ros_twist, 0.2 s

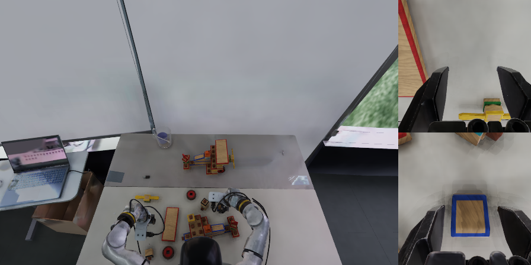R 339 -111 20, 5 25 -97, 99 -17 0, 49. L 267 248 58, 13 -1 -99, 8 100 0, 45. Camera -67 -1 1086, 65 -1 -76, -3 -100 -2

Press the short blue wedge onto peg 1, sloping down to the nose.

right_twist: {linear: {x: -0.002, y: 0.000, z: 0.002}, angular: {x: -0.01, y: -0.03, z: -0.02}}
right_gripper: {position: 0.008}
left_twist: {linear: {x: 0.000, y: 0.000, z: 0.000}, angular: {x: 0.00, y: 0.00, z: 0.00}}
left_gripper: {position: 0.046}
